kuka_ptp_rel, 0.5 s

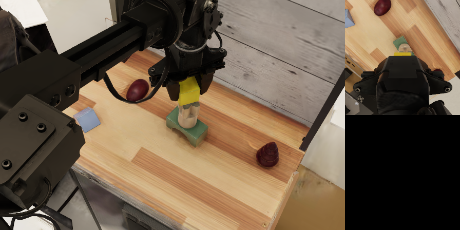R joints -1 3 20 2 66 -51, 298 1 127, 0 1 -100, 75 -66 0, 28. Camera 8 -148 603, 44 26 -86, 51 -86 0

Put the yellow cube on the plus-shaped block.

PTP_REL {A1 0.02, A2 0.70, A3 0.43, A4 0.03, A5 -1.42, A6 -0.23}
GRIP(17.3)
